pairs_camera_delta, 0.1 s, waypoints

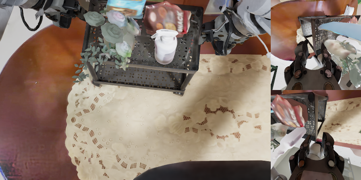R 171 -111 815, -31 17 94, 94 18 28, 38. L -136 -174 831, 48 15 86, 87 3 -49, 37. Camera 1094, 0 -21 -98

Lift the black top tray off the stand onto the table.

R: position x=-2 y=+0 z=+6 rotation rx=+0.0 ry=-0.1 rz=+0.1 grip=-1 | L: position x=+0 y=+1 z=+5 rotation rx=+0.5 ry=-1.2 rz=-0.3 grip=+1
